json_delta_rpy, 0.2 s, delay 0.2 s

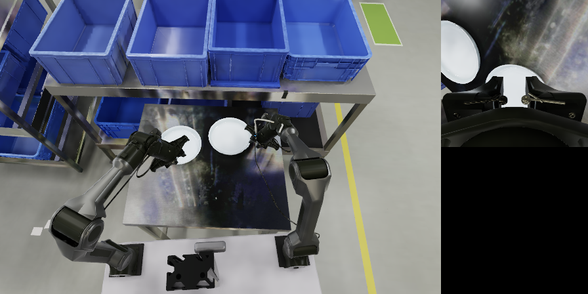R 438 -209 38, 18 29 -94, 48 81 34, 25. L 311 103 175, 25 -29 -92, -52 77 -38, 26. Camera -97 -35 965, 49 -2 -87, -4 -100 0

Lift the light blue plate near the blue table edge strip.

{"right": {"position": {"x": 0.4, "y": -0.8, "z": -2.8}, "rotation": {"roll": 0.0, "pitch": 0.1, "yaw": 0.1}}, "left": {"rotation": {"roll": 0.1, "pitch": -0.1, "yaw": 0.1}, "grip": 0.31}}
